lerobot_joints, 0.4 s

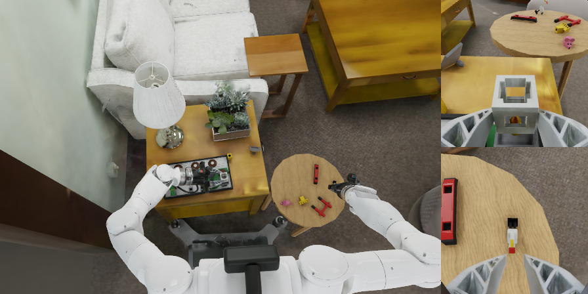R joints -38 -3 -6 -93 109 15 -17, 348 -513 90, 41 -14 -90, -34 -94 -1, 23. L joints 41 -49 -4 -58 -46 -19 -49, 441 37 103, 8 -86 -50, -100 -9 0, 34. Camera 17 59 1433, 40 -2 -92, -7 -100 -1
{"right_j1.pos": -37.6, "right_j2.pos": -3.1, "right_j3.pos": -6.3, "right_j4.pos": -93.1, "right_j5.pos": 108.6, "right_j6.pos": 15.3, "right_j7.pos": -17.3, "right_grip.pos": 21, "left_j1.pos": 40.8, "left_j2.pos": -49.0, "left_j3.pos": -3.7, "left_j4.pos": -58.2, "left_j5.pos": -45.8, "left_j6.pos": -19.2, "left_j7.pos": -48.8, "left_grip.pos": 31}

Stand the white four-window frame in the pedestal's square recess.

{"right_j1.pos": -37.6, "right_j2.pos": -3.1, "right_j3.pos": -6.3, "right_j4.pos": -93.1, "right_j5.pos": 108.6, "right_j6.pos": 15.3, "right_j7.pos": -17.3, "right_grip.pos": 21, "left_j1.pos": 41.6, "left_j2.pos": -50.9, "left_j3.pos": -3.5, "left_j4.pos": -54.9, "left_j5.pos": -45.8, "left_j6.pos": -20.9, "left_j7.pos": -49.1, "left_grip.pos": 21}
